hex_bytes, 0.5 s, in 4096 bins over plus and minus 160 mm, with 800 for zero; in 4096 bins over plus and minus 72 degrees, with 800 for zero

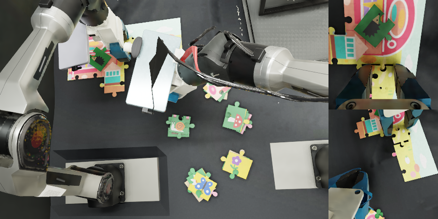R -108 661 200, -47 87 15, 24 -3 97, 0. L -217 680 321, -7 99 10, -9 -11 99, 40. Camera 703, -16 96 21, 99 16 0

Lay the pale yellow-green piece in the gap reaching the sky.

800800800800800800FFF7E97EB7CD7CE80F80BBAF
